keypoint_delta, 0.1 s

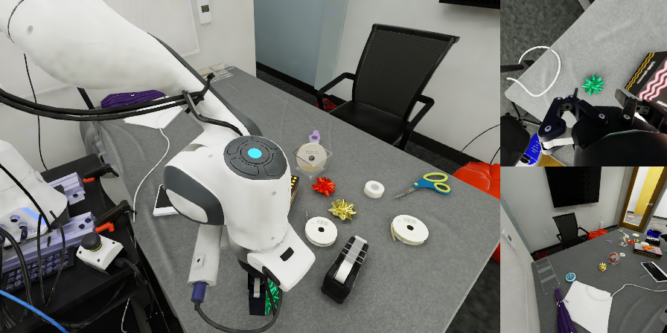R -10 519 207, -2 100 -2, 6 2 100, 88. Camera 611, -4 68 73, 100 5 0

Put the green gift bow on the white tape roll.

R509504499507502509503498500
